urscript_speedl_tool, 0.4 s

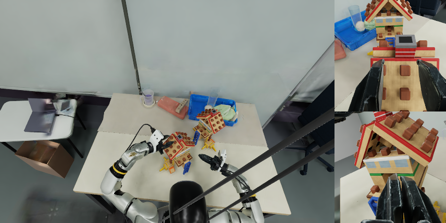R 196 789 390, -86 -1 50, 48 30 83, 3. L 34 702 431, 80 26 54, 55 3 -83, 31. Camera 1016, 2 75 66, 100 -3 0

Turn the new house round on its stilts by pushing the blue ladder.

speedl(in_tool([-0.105, 0.030, -0.018, 0.04, -0.06, 0.54]), a=5) # right
rq_move(250) # right
speedl(in_tool([0.002, -0.014, -0.091, 0.00, 0.00, 0.00]), a=5) # left
rq_move(162) # left
